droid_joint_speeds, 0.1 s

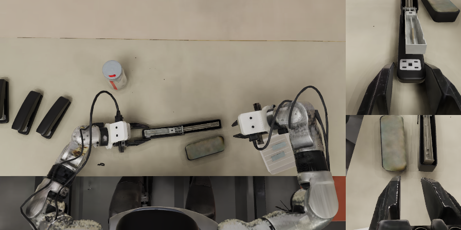R joints -49 -74 44 19 32 -14 86, 248 -190 82, -15 59 -79, 97 24 -1, 22. L joints -18 43 -27 8 -24 -5 -57, 235 48 9, 14 -91 -38, -99 -15 1, 29. Camera 153 -2 855, 16 -3 -99, 3 -100 3

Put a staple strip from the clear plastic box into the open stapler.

[0.15, -0.27, 0.01, 0.26, -0.04, -0.57, 0.18, 0.74, 0.00, 0.00, 0.00, 0.00, 0.00, 0.00, 0.00, 1.00]
